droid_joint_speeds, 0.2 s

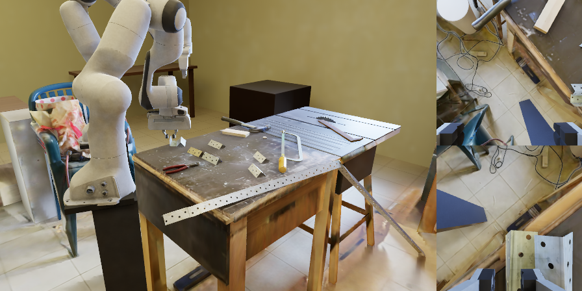R joints 23 31 29 -134 -40 157 57, 269 135 38, 0 0 -100, 96 -28 0, 22. L joints -2 -21 15 -147 6 128 68, 404 369 291, 0 0 -100, -28 -96 0, 77. Camera 42 -1251 521, 30 88 -36, 95 -32 0

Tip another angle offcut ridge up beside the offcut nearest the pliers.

[0.00, 0.00, -0.01, 0.00, 0.00, 0.00, 0.00, 0.73, 0.00, 0.00, 0.00, 0.00, 0.00, 0.00, 0.00, 0.00]
